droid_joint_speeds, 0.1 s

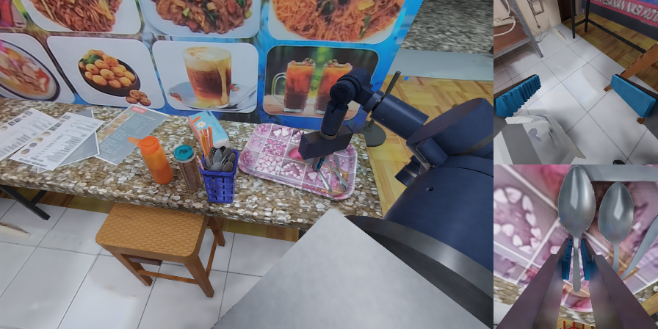R joints 115 -42 75 84 -130 100 29, 368 -607 25, 1 -1 -100, -41 -91 0, 12. L joints -81 -95 98 -77 28 22 -25, 580 421 -158, 75 1 -66, -1 -100 -3, 91. Torso joints 557. Base. Head -42 50. Camera 133 -55 682, 48 -43 -76, -67 -74 -1

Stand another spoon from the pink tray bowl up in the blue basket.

[0.01, -0.01, -0.03, 0.01, 0.00, 0.00, -0.06, 1.00, 0.00, 0.00, 0.00, 0.00, 0.00, 0.00, 0.00, 0.01, 0.000, 0.000, 0.000, 0.00, 0.00, 0.00]
